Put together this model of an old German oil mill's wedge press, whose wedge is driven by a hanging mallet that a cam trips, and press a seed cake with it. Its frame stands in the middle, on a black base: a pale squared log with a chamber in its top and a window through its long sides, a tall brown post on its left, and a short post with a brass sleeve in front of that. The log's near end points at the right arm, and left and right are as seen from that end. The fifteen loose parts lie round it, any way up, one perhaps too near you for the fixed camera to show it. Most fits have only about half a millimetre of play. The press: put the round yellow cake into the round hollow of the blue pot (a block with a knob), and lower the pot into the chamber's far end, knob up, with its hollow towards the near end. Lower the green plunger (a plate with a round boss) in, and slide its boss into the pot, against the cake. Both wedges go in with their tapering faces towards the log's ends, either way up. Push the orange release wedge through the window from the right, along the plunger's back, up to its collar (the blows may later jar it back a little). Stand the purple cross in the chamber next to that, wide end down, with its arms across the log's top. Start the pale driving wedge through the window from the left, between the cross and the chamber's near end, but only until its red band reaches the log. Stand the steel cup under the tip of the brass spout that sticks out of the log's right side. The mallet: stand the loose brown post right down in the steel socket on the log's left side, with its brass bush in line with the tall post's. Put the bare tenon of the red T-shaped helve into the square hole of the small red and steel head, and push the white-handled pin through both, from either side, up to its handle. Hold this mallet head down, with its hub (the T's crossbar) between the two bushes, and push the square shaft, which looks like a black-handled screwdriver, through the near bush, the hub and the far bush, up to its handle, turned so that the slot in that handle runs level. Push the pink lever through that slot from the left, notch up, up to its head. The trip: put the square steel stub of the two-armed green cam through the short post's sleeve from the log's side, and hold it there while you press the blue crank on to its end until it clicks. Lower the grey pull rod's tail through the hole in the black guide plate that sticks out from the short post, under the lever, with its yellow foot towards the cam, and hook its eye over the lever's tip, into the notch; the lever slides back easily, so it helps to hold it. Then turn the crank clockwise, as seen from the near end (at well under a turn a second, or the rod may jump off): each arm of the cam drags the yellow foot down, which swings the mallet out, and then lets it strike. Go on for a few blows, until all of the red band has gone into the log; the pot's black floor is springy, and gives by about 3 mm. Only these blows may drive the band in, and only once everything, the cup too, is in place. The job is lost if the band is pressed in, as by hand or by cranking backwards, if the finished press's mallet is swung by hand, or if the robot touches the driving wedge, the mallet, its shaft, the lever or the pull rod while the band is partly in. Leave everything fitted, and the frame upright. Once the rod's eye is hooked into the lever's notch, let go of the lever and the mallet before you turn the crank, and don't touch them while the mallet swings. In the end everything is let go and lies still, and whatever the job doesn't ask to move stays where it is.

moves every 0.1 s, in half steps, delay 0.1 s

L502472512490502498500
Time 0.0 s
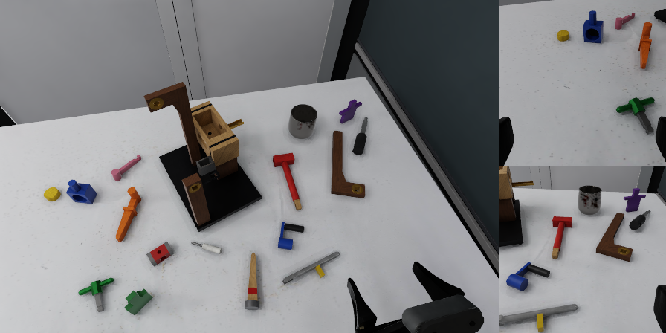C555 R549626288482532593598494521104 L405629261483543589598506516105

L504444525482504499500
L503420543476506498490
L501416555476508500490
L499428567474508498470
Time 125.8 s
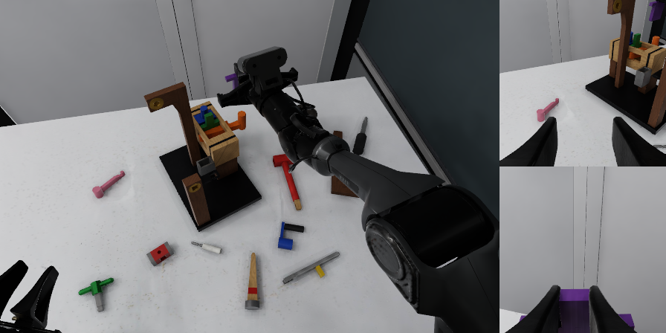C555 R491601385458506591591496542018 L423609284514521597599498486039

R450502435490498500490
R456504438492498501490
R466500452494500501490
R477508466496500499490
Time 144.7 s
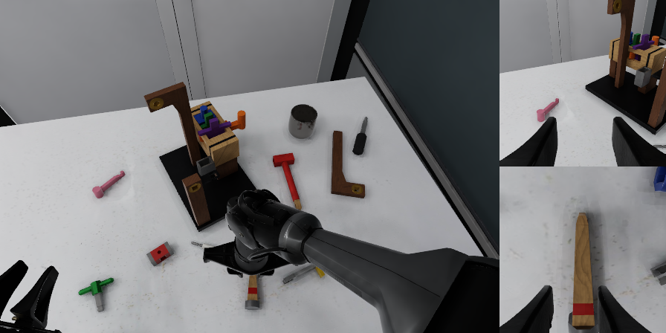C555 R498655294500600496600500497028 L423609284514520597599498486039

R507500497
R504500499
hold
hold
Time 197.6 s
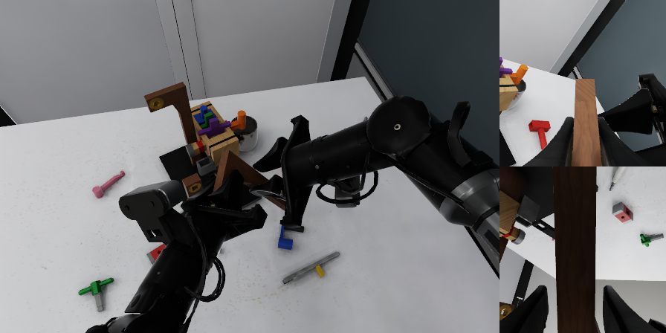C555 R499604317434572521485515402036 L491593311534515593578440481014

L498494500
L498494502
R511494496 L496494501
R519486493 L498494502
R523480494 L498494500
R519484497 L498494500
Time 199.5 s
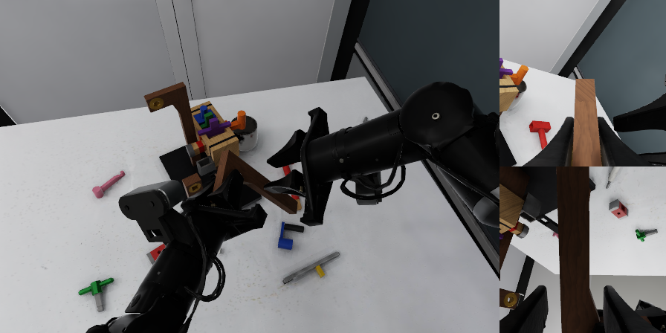C555 R505598315434572520485514402036 L491593312534515593578440481014

R504500503
hold
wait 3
L508500526494510509490
L518498552489518516490
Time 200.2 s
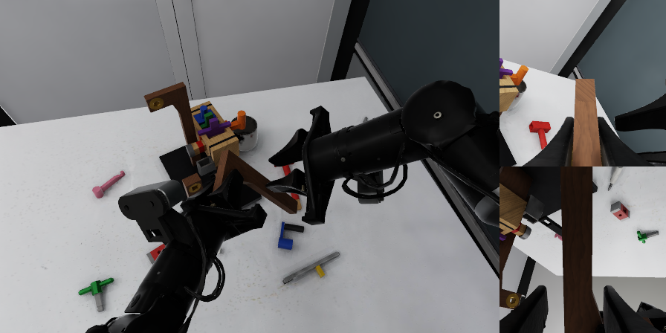C555 R505598316434572521485515402036 L491593312534515593578440481014

L521498568486526520490
L525508569486530524490
R486512500509494497500 L520514562486534524490
R472524499515486496500 L517512558490536525490
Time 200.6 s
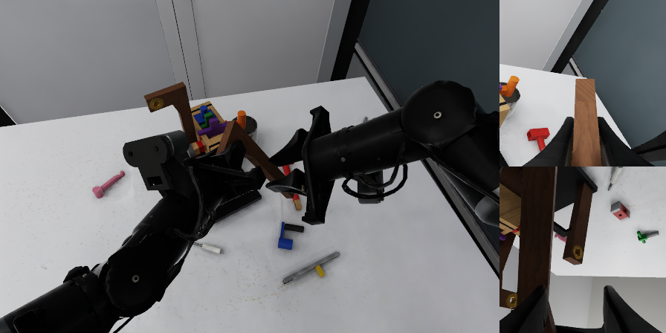C555 R505598316434572521485515402036 L492588323542522588580446475014

R456544497526478492512 L508506550492538523490
R444558495532472491512 L502500547496538524490
R441564492536470490517 L493496539500540524490
R441564490539470488512 L488494534502542525490
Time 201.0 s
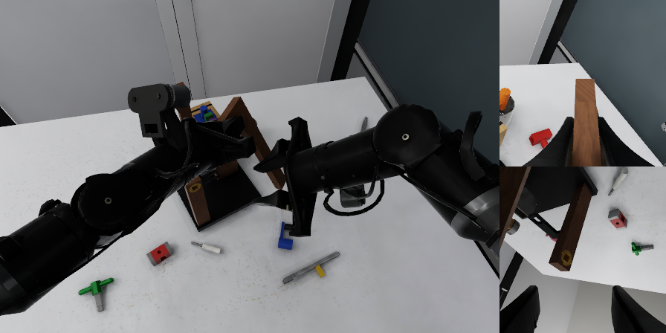C555 R499605314435573521499527404050 L492585333555528579580455461014

R447564487539470486513 L479492529504542523490
R454566486539470484508 L474492524505542521490
R458564485537472484500 L462492518508542522490
R462564483538472482500 L457494513508542522490
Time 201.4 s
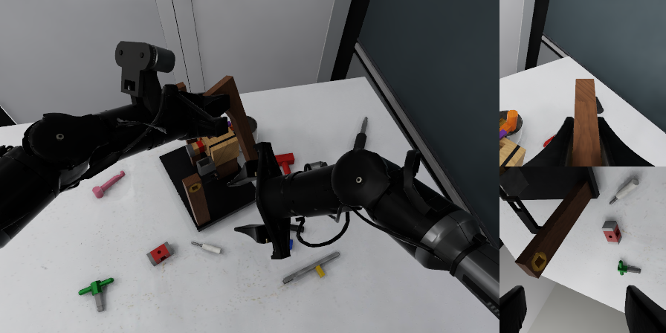C555 R490614310436573525518546413065 L486581339566532568575468442014

R466562486538472482500 L450496508513544520490
R467560488538472480500 L446498505513544520490
R471556491538474480500 L445512513517540519490
R471552493538474480500 L448524522521536520490
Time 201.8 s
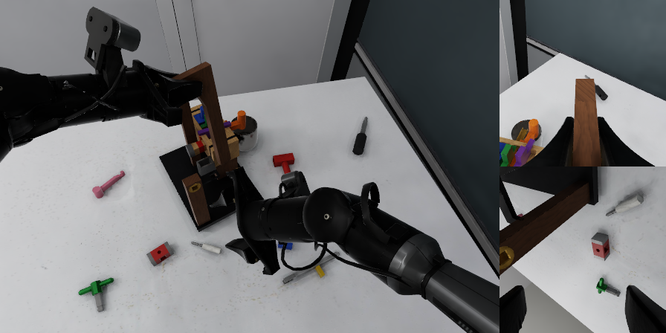C555 R484623307438573529537559428065 L476577342575534557564484425014

R476546496534478481500 L467554529516526513490
R480540497531480483500 L485578530511518506490
R484536497527482482500 L497588530508512501490
R482538499532480481500 L505568517500508498490
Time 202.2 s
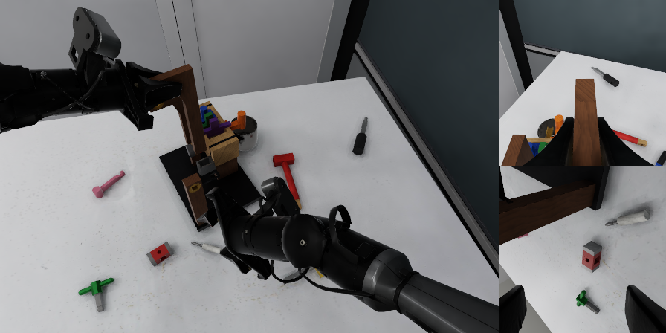C555 R480629305440573533551567445065 L469583348578534552555499417014

R480540499534480479500 L505544509
R480542501539476476500 L504524501494502497490
R480540501539476474500 L505516497495502495490
R477538502539476474500 L505516497493502495490
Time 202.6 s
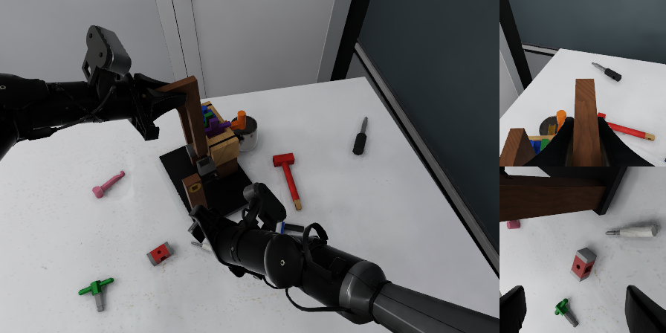C555 R476634305443572539564569465065 L470588349579534551554502416014

R477536502539476474500 L505514497493502495490
R475534502541476474500 L505512497492502497490
R475532502543476475500 L505512497494502499490
R473528502543476473500 L502512498
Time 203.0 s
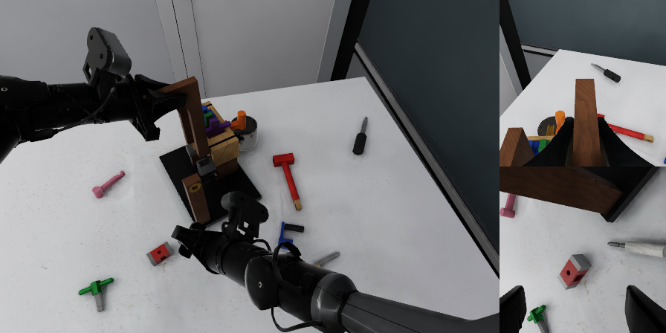C555 R471639304446571546575565487065 L470589349579533551554500416014

R473528502543476473500 L502508498
R473526502541476472500 L502504498
R471522505541478474500
R471518503543478475500
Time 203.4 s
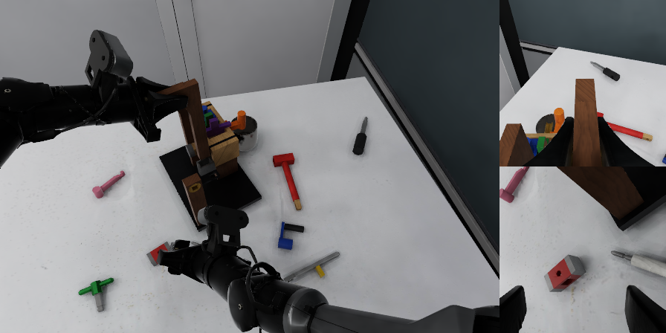C555 R467644304449568552583554512065 L470590350580534550554499416014

R471516501543478475500
R472518499543480475500
R472516497543480475500
R472516495543480475500
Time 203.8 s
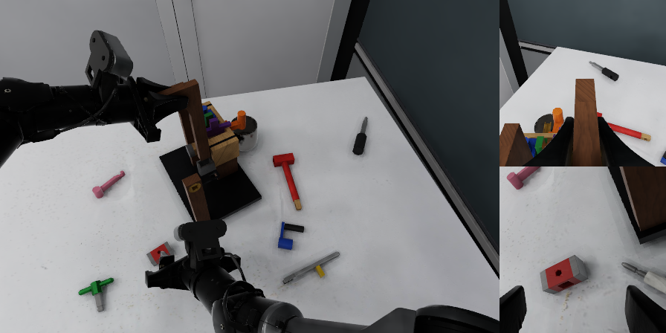C555 R462648303450563559586538533065 L470590349580534550554498416014

R473516493543480473500
R473516493543480473500
R475516492543482475500
R485510495531488483500
